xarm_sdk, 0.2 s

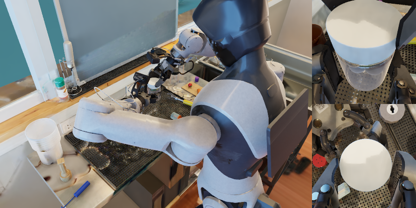R 409 -13 215, 30 63 -72, 91 -42 1, 62. L 410 -9 162, 24 -96 -16, -97 -24 0, 61. Camera -282 681 903, 54 -55 -64, -71 -70 0
right.set_servo_cartesian([409.5, -12.8, 214.9, 179.4, -43.9, 65.6])
right.set_gripper_position(436)
left.set_servo_cartesian([410.3, -9.4, 161.6, 178.5, -80.8, -74.4])
left.set_gripper_position(432)

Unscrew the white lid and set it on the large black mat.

right.set_servo_cartesian([413.4, -13.5, 215.4, 180.0, -44.1, 77.2])
right.set_gripper_position(150)
left.set_servo_cartesian([413.9, -9.4, 161.5, 182.9, -81.0, -89.3])
left.set_gripper_position(144)
